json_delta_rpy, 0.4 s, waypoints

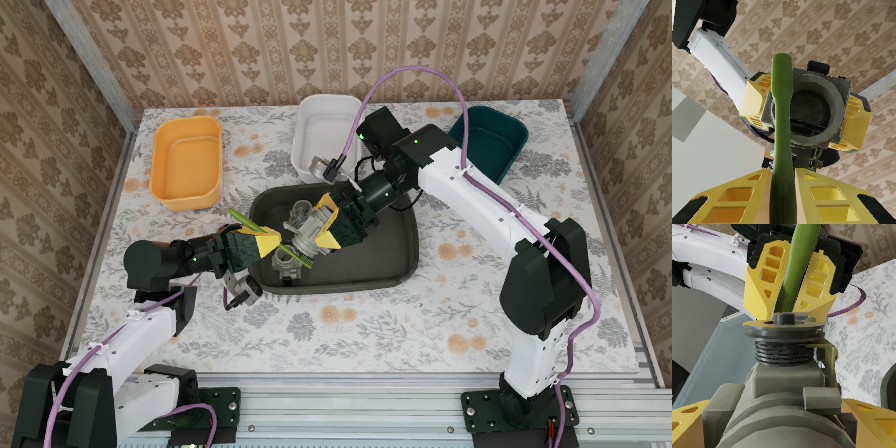R 222 42 287, -47 83 -28, 77 24 -59, 59. L 206 114 290, 13 -98 14, 67 -1 -74, 12. Camera -154 -19 956, 50 4 -86, 1 -100 -5

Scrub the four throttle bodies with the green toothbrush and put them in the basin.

{"right": {"position": {"x": 0.5, "y": 0.4, "z": 0.4}, "rotation": {"roll": 0.2, "pitch": 0.4, "yaw": 0.2}, "grip": 0.19}, "left": {"position": {"x": 5.5, "y": 26.2, "z": 18.1}, "rotation": {"roll": -0.8, "pitch": -5.0, "yaw": 7.4}, "grip": 0.00}}
